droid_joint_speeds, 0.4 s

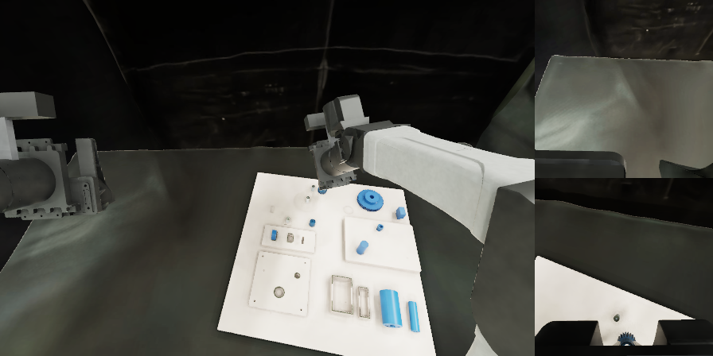R joints 9 110 81 -28 0 0, 441 -183 57, 53 8 -84, 15 -99 -1, 12. L joints -1 73 72 -43 -1 1, 334 249 215, 73 1 -69, -1 -100 -2, 74. Camera 86 -31 546, 63 -3 -78, -7 -100 -2

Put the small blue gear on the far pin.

[0.03, 0.07, 0.00, 0.09, 0.01, 0.02, 1.00, 0.00, 0.00, 0.00, 0.00, 0.00, 0.00, 0.00]
